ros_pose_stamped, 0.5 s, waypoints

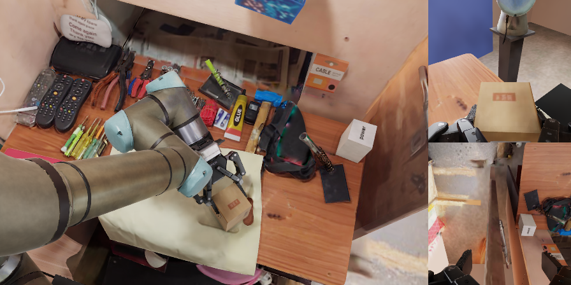R 371 -355 434, 49 2 -87, -3 100 1, 87. L 351 53 88, -50 -65 -57, -80 60 1, 68. Camera 131 18 909, 39 13 -91, 31 -95 0
right_pose: {position: {x: 0.3707, y: -0.3546, z: 0.4337}, orientation: {x: -0.011, y: 0.968, z: 0.009, w: 0.252}}
right_gripper: {position: 0.0871}
left_pose: {position: {x: 0.3510, y: 0.0532, z: 0.0885}, orientation: {x: 0.398, y: -0.793, z: 0.202, w: 0.416}}
left_gripper: {position: 0.0682}

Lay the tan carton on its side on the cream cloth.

left_pose: {position: {x: 0.3520, y: 0.0527, z: 0.1183}, orientation: {x: 0.397, y: -0.793, z: 0.203, w: 0.415}}
left_gripper: {position: 0.0283}
